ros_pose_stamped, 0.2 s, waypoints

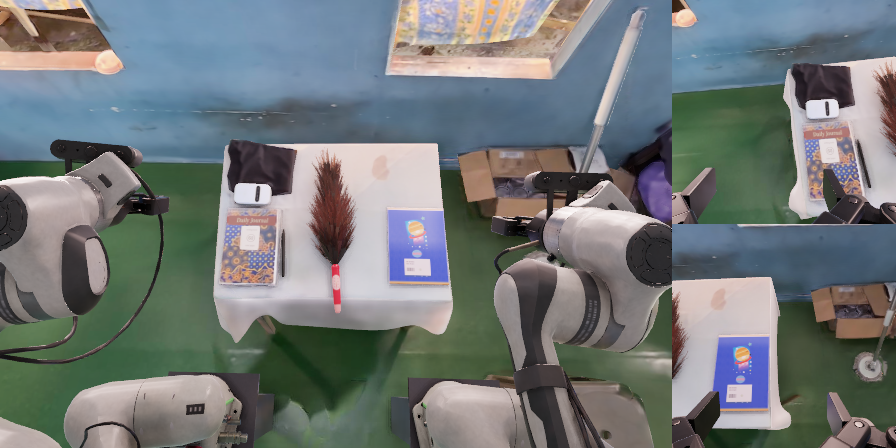R 350 -363 395, 47 -1 -88, -2 -100 0, 88. L 369 362 418, 48 1 -88, -6 -100 -5, 88. Camera 43 -11 1151, 36 0 -93, 3 -100 1
right_pose: {position: {x: 0.3505, y: -0.3634, z: 0.3947}, orientation: {x: 0.970, y: -0.007, z: 0.243, w: 0.004}}
right_gripper: {position: 0.0882}
left_pose: {position: {x: 0.3688, y: 0.3621, z: 0.4176}, orientation: {x: -0.968, y: 0.037, z: -0.248, w: 0.014}}
left_gripper: {position: 0.0882}

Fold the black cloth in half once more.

left_pose: {position: {x: 0.3968, y: 0.3615, z: 0.4248}, orientation: {x: -0.969, y: 0.089, z: -0.230, w: 0.022}}
